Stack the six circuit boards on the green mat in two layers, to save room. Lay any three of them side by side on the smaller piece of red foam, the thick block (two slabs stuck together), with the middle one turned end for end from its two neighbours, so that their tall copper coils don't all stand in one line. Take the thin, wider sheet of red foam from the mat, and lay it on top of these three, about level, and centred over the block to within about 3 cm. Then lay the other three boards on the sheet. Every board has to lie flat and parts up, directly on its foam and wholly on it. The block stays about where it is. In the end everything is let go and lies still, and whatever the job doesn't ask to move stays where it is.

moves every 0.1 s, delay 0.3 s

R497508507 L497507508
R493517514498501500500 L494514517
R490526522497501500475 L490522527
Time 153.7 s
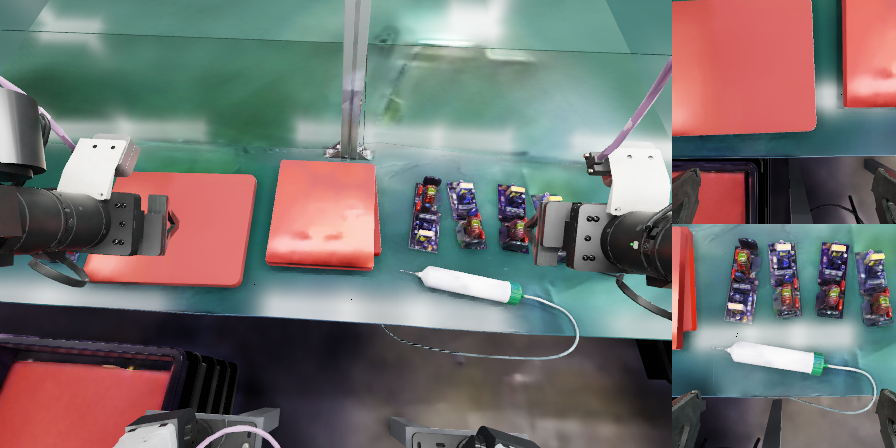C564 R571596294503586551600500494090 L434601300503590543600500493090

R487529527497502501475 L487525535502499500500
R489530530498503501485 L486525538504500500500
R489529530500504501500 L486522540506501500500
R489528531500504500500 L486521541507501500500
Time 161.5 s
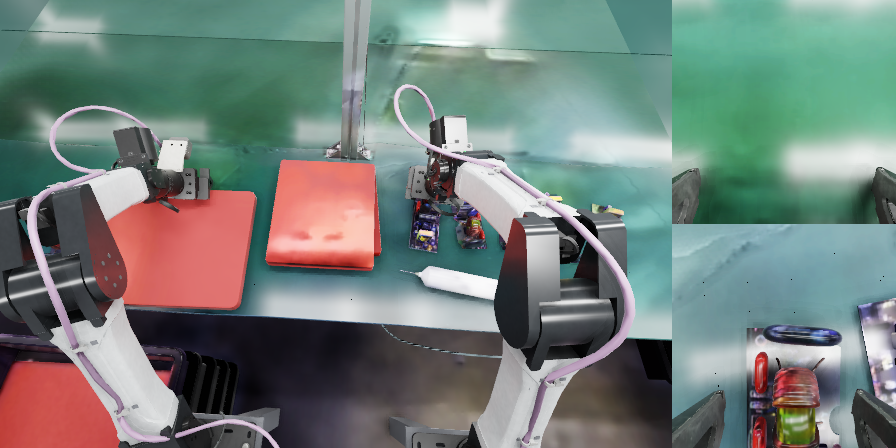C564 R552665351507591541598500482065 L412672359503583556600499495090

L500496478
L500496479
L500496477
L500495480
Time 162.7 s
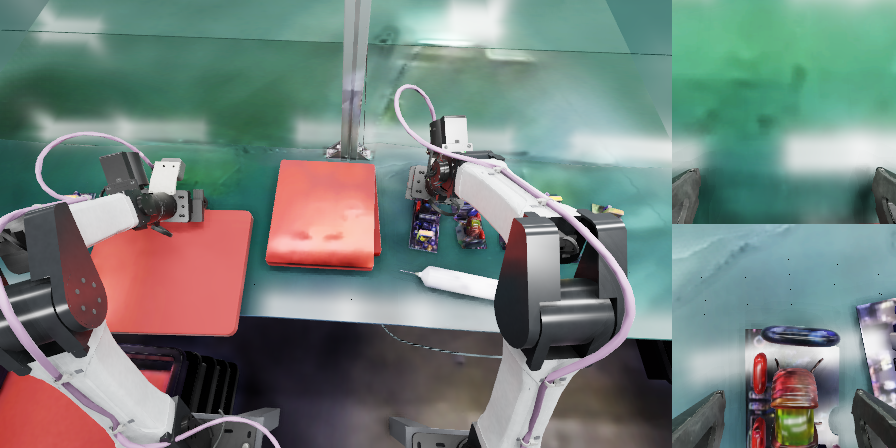C564 R552665351507591541598500481065 L411672347504583556600499496090

L501495491
L501495491
L501495491
L500495493
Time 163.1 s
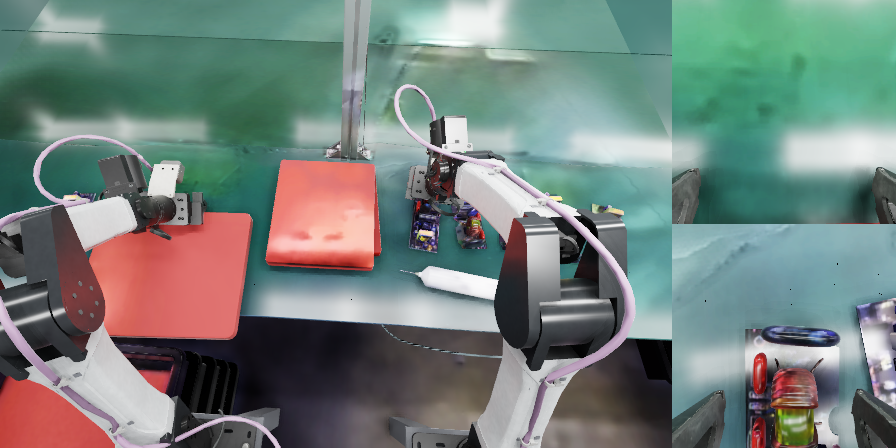C564 R552665351507591541598500481065 L411672346504583556600498495090

L500496496
L499497499
L499497500
L499497501
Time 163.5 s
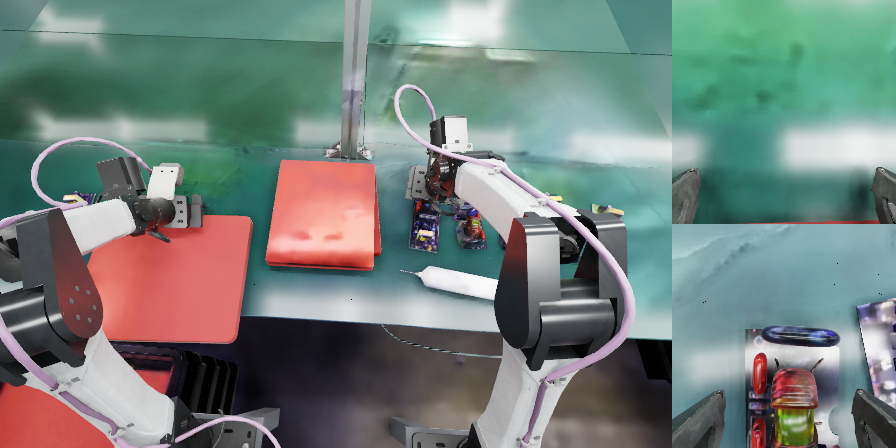C564 R552665351507591541598500481065 L411672343504584555600498496090

L499498501
L499498502
L499498502
L499499502
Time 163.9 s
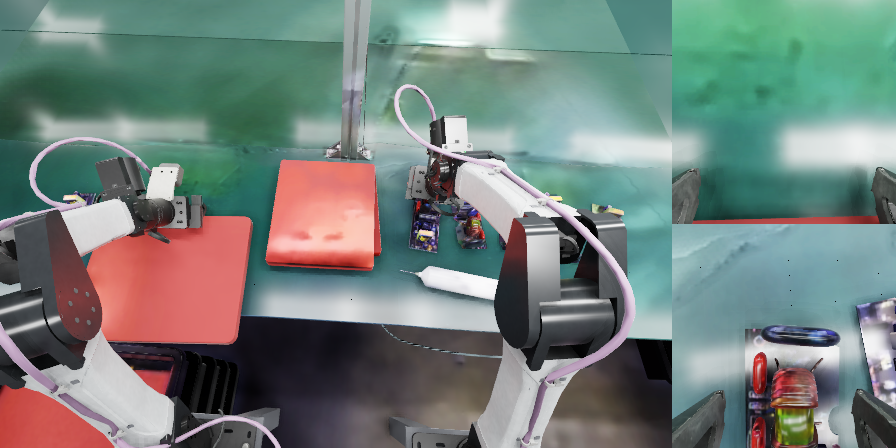C564 R552665351507591541598500481065 L412671343504584554600498496090

L499498502
L499499502
L499498502
L499498502
R500499500500500500460 L499499502
R500499501500500500460 L500498502
R500499501500500500461 L500498502
R500499501500500500482 L500498502
R499499501500500501487 L500499502
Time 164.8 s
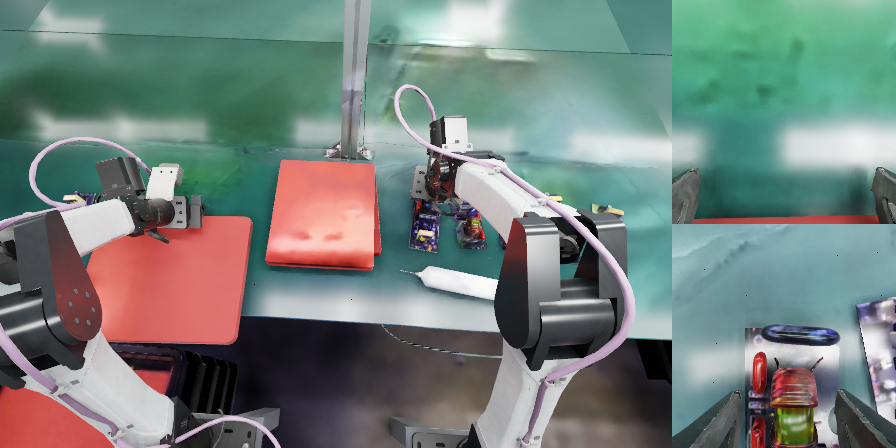C564 R552665350508591541598500481026 L411672343504584554600498496090

R498499501500500501487 L500499502
R498499501500500501487 L500499502
R498489501 L500491504
R499480501 L500484505
R497468501 L500472504500500499500
R495457504502499501490 L499463501500499497500
